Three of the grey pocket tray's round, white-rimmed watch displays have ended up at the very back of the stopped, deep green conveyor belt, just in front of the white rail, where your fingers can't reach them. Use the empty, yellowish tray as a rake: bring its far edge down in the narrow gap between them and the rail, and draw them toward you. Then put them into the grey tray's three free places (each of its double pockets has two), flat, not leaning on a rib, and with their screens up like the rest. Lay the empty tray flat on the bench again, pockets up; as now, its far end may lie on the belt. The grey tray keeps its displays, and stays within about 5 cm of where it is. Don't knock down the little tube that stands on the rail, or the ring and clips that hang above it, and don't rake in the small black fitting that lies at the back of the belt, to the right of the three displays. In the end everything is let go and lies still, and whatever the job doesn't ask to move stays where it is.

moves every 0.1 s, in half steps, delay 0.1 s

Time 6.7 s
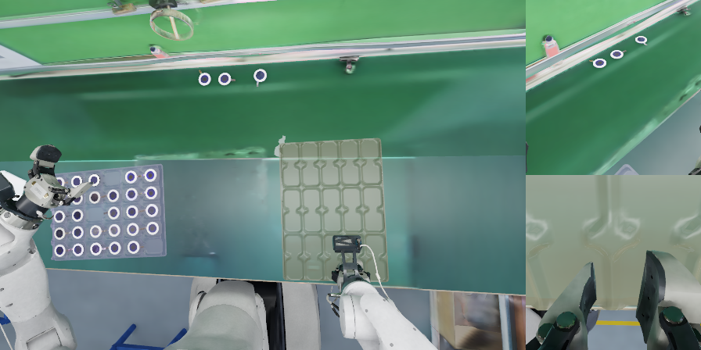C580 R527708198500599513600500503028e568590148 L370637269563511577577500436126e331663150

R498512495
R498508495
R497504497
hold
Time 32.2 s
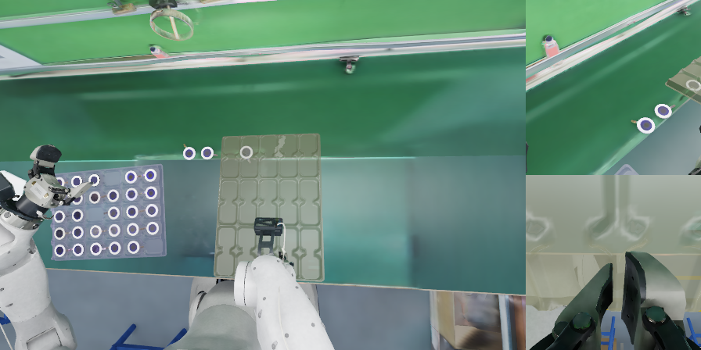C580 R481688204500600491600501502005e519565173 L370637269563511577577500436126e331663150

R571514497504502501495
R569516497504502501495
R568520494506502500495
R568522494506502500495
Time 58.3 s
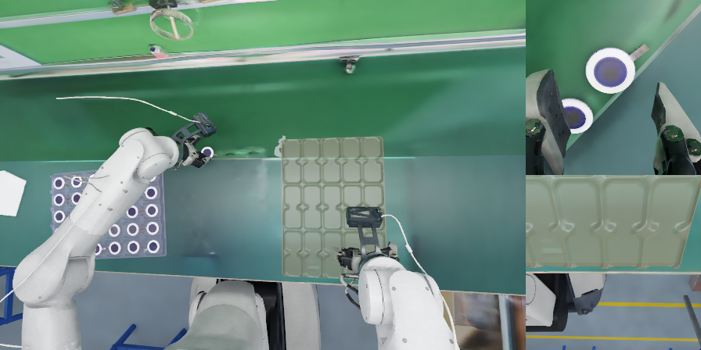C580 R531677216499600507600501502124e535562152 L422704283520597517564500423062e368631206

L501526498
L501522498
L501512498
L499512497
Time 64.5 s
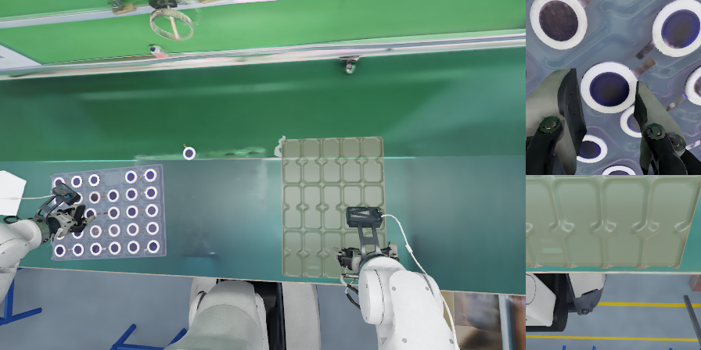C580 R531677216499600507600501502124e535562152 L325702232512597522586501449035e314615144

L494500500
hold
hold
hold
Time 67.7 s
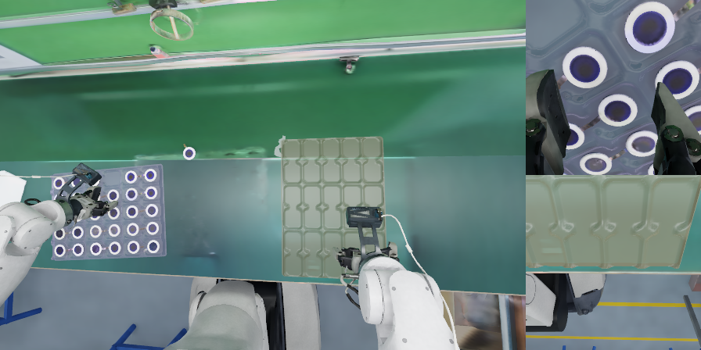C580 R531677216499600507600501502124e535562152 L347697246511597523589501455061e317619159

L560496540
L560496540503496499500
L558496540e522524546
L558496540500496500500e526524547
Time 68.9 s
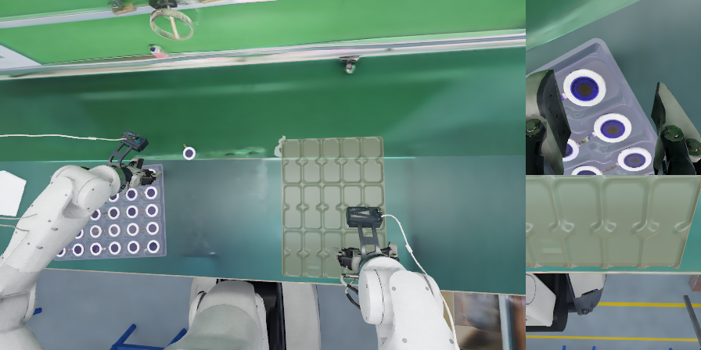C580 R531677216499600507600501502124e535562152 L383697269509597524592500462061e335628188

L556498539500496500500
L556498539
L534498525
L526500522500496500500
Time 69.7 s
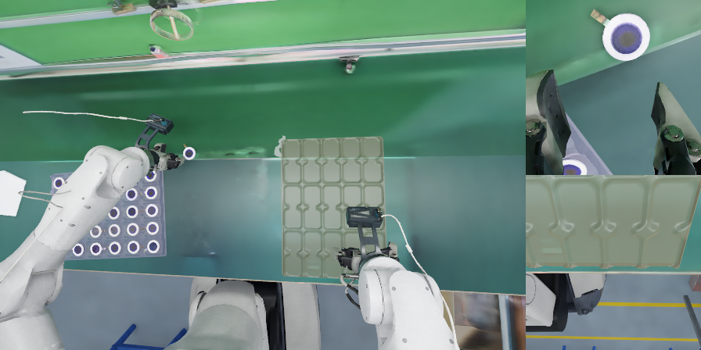C580 R531677216499600507600501502124e535562152 L401698279509597524594500465061e350628200

L512504513
L515504512
L511504510
L509502510
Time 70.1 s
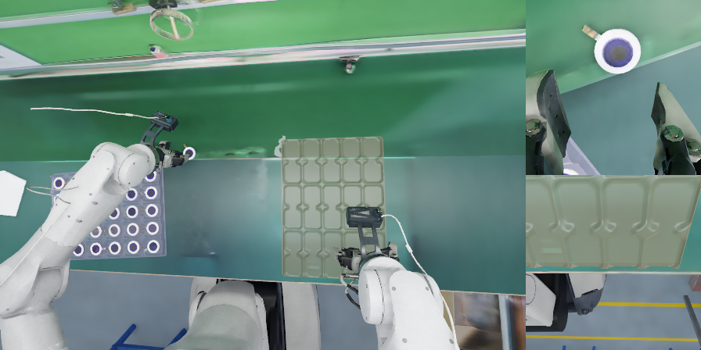C580 R531677216499600507600501502124e535562152 L403699281509597524594500465061e354629201

L509502510
L511504510
L507502509
L502500505e507488505
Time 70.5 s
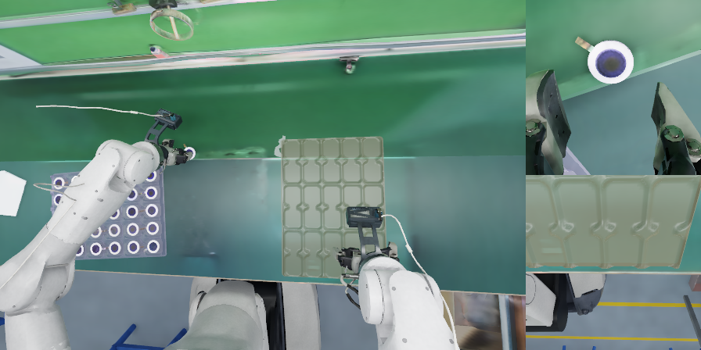C580 R531677216499600507600501502124e535562152 L406700283509597524594500465061e356629203

Le501488503
L495498502
L497498501
hold
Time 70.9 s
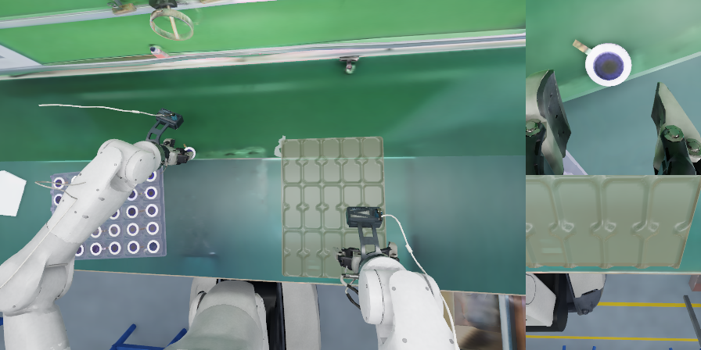C580 R531677216499600507600501502124e535562152 L406700283509597524594500465061e357628203

hold
hold
L497512501500488500500
L497526501500478500500
L501536498500480500500
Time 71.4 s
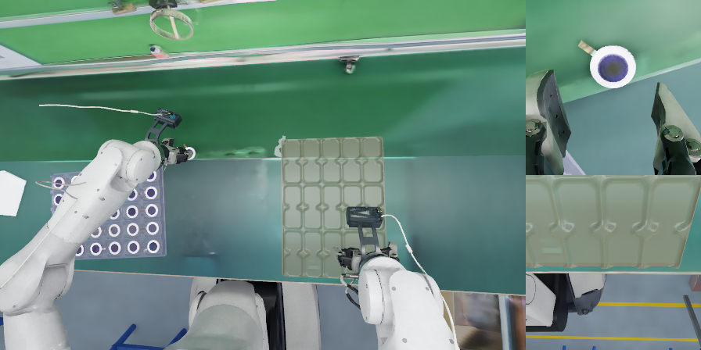C580 R531677216499600507600501502124e535562152 L405701284507597525596501471061e357629203

L503534497500486500500
L503528497498488499500
L503522499498490499500
L503518499
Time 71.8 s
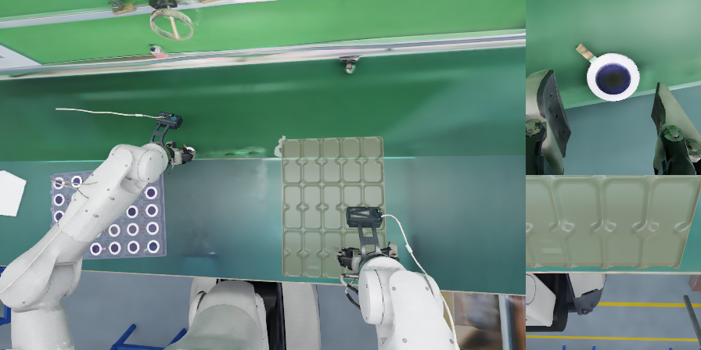C580 R531677216499600507600501502124e535562152 L405707284504597525598501481061e359632203

L503516499
L503516499
L503516499
L503514499
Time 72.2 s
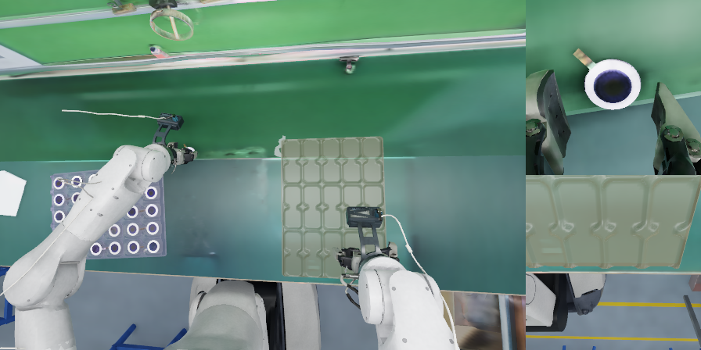C580 R531677216499600507600501502124e535562152 L405710284504597525598501483061e359633203

L503508499
L503504499
L503502499500500500466
L503502499500500500466
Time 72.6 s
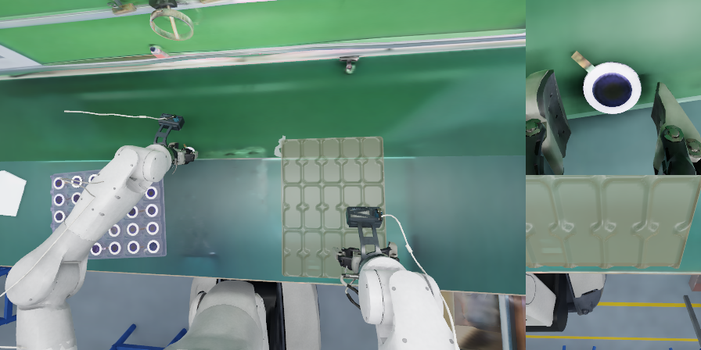C580 R531677216499600507600501502124e535562152 L405711284504597525599500483056e360634203

L503502499500500500477
L501502498500500500493
L501502498500500500493
L500502500500500500493
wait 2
L492478497
L485456495
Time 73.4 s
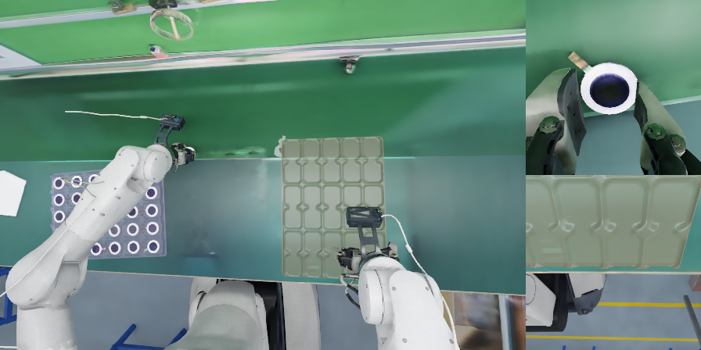C580 R531677216499600507600501502124e535562152 L405711283504597525598500482036e359633203

L470440496502494501490
L460436494502490501490
L447454488500482500490
L438468484501476498490
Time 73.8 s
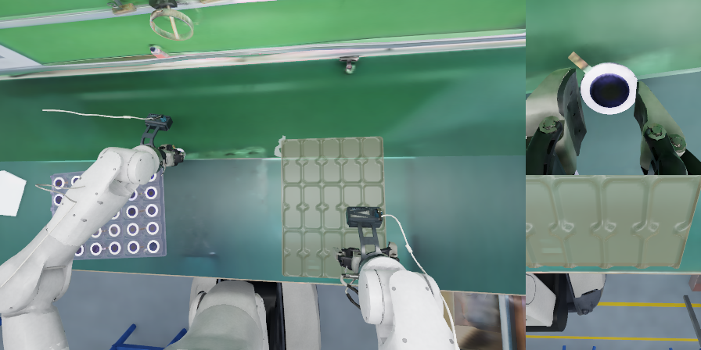C580 R531677216499600507600501502124e535562152 L399702281502597525599501488035e353629201

L433484480501472498490
L431492480502470501490
L431496478500470500490
L431496478501472498490
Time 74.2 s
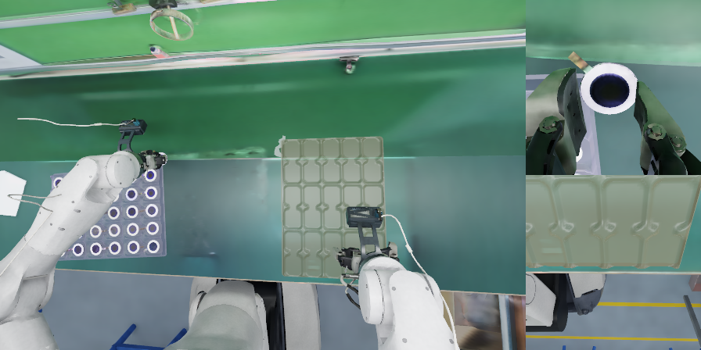C580 R531677216499600507600501502124e535562152 L385699277497597525600501508035e344628196

L430494482503470499490
L431496480500470500490
L431496480500470500490
L431496480500470500490
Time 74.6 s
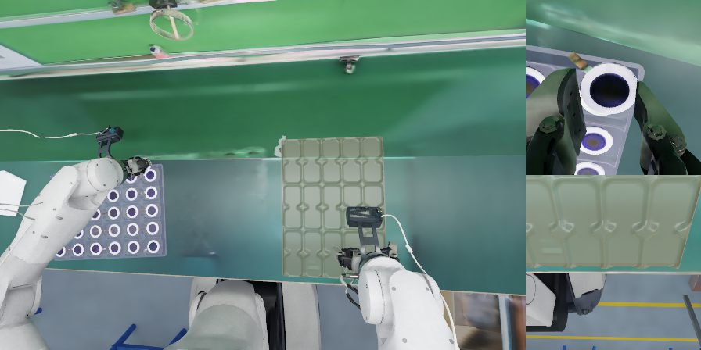C580 R531677216499600507600501502124e535562152 L371699273492597524596501529035e337627190

L431496480501470498490
L431494480503470499490
L429494479502470501490
L431496480500472500490
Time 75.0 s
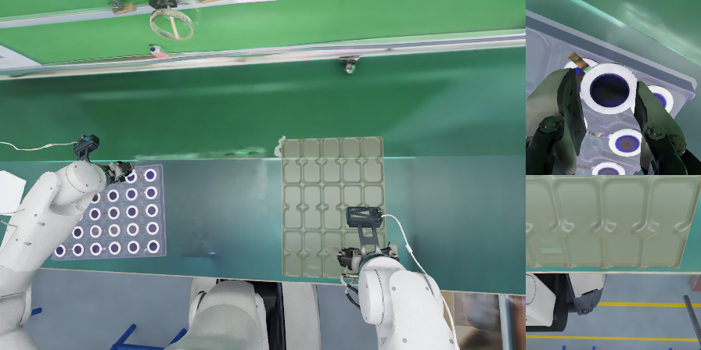C580 R531677216499600507600501502124e535562152 L357699269487597522587501549035e332627184

L457496489500484500490
L458498492501486503490
L459500490501486503490
L447500488501486504490
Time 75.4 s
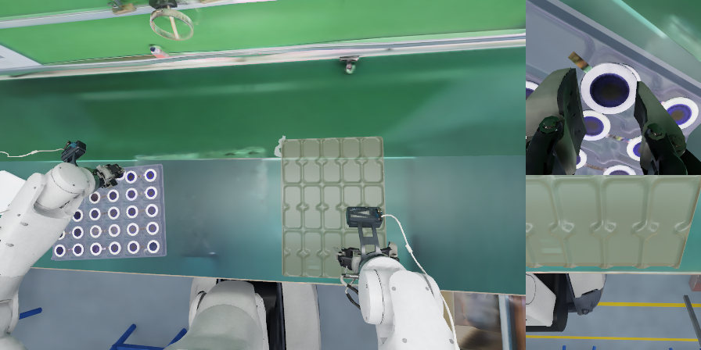C580 R531677216499600507600501502124e535562152 L349699266486597520581499559035e329622181

L462500493501492504490
L474502495
L480504495
L480504495
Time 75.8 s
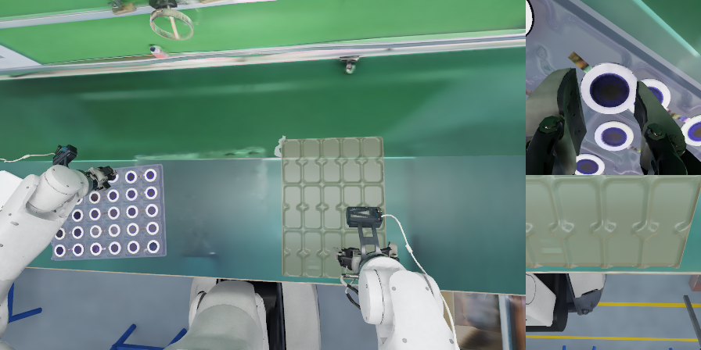C580 R531677216499600507600501502124e535562152 L342700264483597519578501563035e327618180

L484504497
L484504497500498500490
L484504498
L484504498
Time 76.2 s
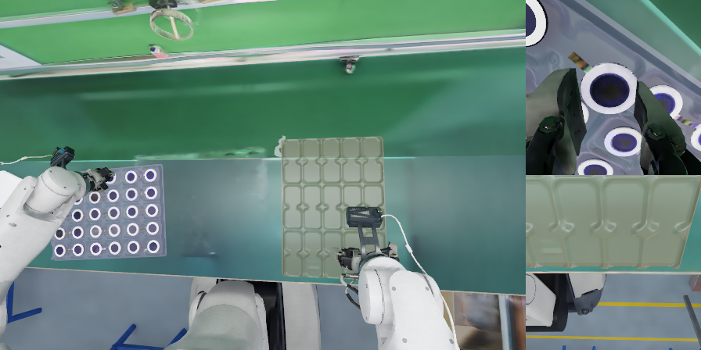C580 R531677216499600507600501502124e535562152 L340701263483597519577501563035e326618179

L484502497e497486497
L490500499e499486497
L491496501
L497496503
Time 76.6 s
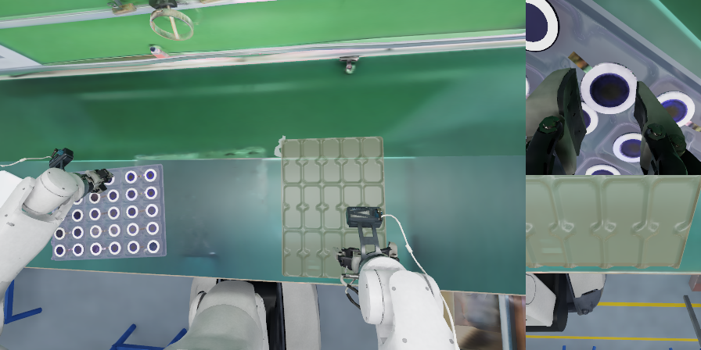C580 R531677216499600507600501502124e535562152 L338703262483597518577501564035e326617178

L499496504
L499496504
L499496504
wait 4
L498506499
L498512499
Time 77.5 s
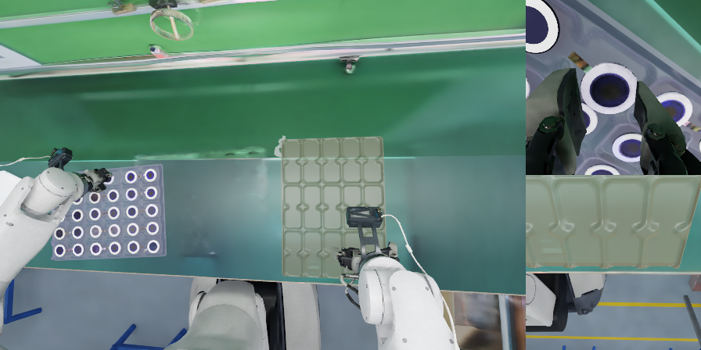C580 R531677216499600507600501502124e535562152 L337702263483597519577501564035e326617178

L501514498
L501514498
L502514501
L502516501
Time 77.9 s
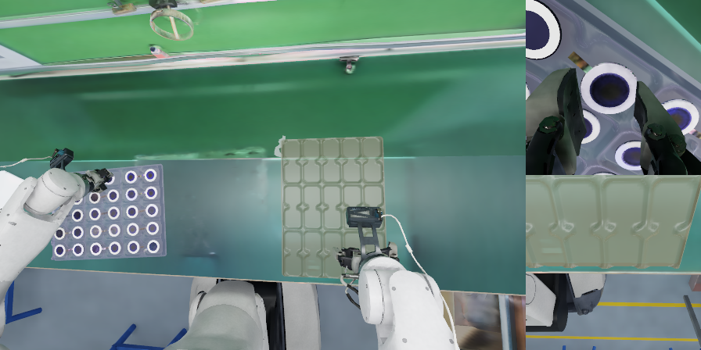C580 R531677216499600507600501502124e535562152 L337705263483597519577501564035e326618178

L504510501
L504504499
L504502499501500498518e503486503
L504502499501500498518e502486505
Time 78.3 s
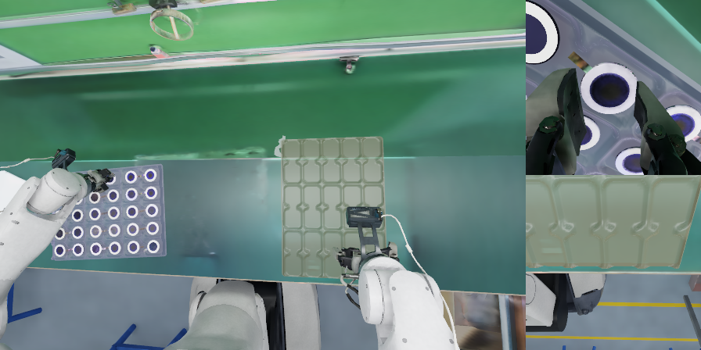C580 R531677216499600507600501502124e535562152 L337706263483597519577501564037e327619179

L498500499499500502514
hold
hold
hold
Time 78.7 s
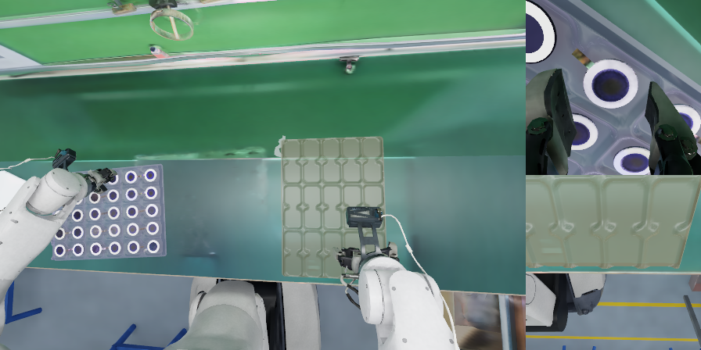C580 R531677216499600507600501502124e535562152 L337706263483597519577501564052e327617179

hold
hold
hold
hold
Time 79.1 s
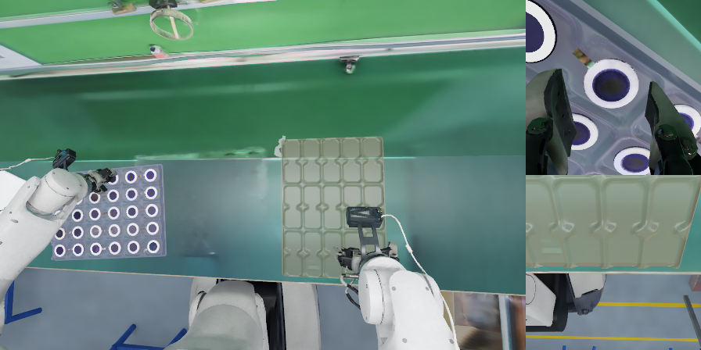C580 R531677216499600507600501502124e535562152 L337706263483597519577501564052e327617179

L502478501500500500507
L502456501500500500507
L499430504506500500521
L495420502508500501518
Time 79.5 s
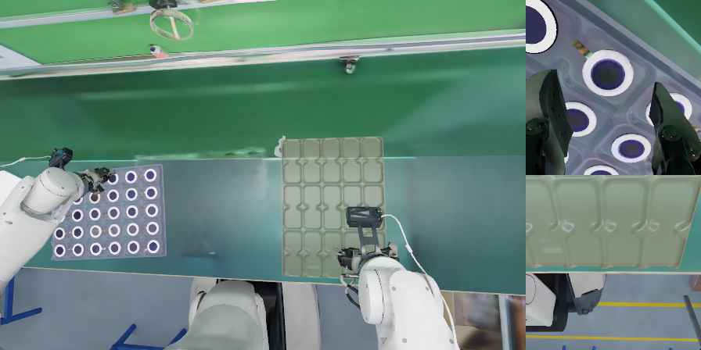C580 R531677216499600507600501502124e535562152 L338701263483597519577501564061e326615178

L497410501513500500540
L499404502517500500531
L498412499517500500540
L499424502515500499525
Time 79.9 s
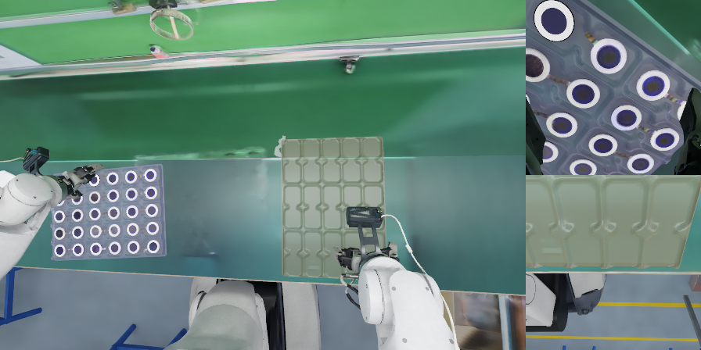C580 R531677216499600507600501502124e535562152 L337683263483595528577495564106e323609172

L500458500508500501514
L496486499
L497502497
hold
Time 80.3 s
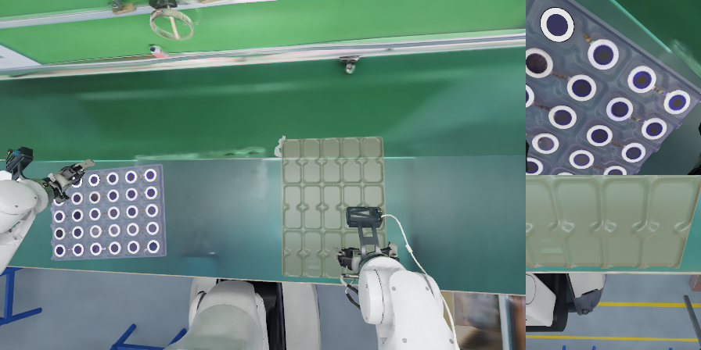C580 R531677216499600507600501502124e535562152 L337676263483593533577492563125e322605168

hold
hold
hold
hold
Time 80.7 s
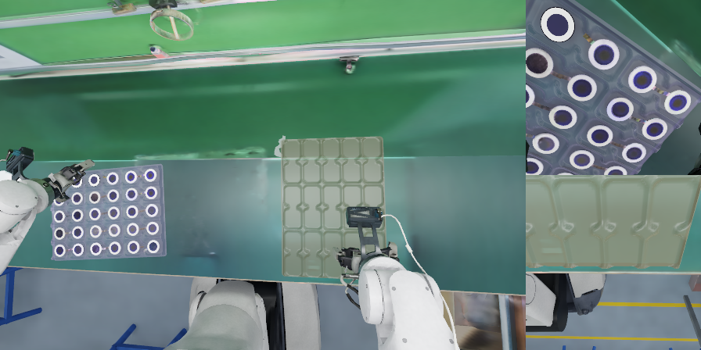C580 R531677216499600507600501502124e535562152 L337676263483593533577492563125e322605168

hold
hold
hold
hold
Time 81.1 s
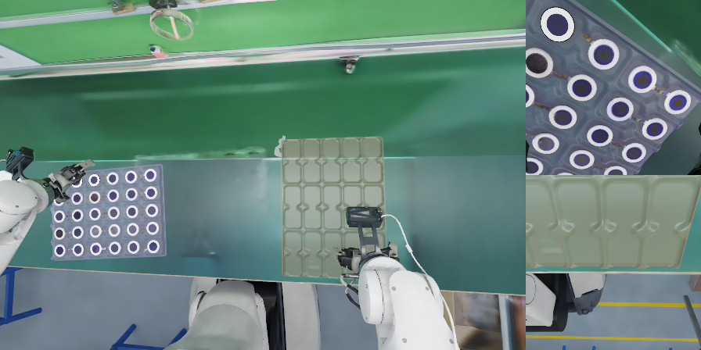C580 R531677216499600507600501502124e535562152 L337676263483593533577492563125e322605168

hold
hold
hold
hold
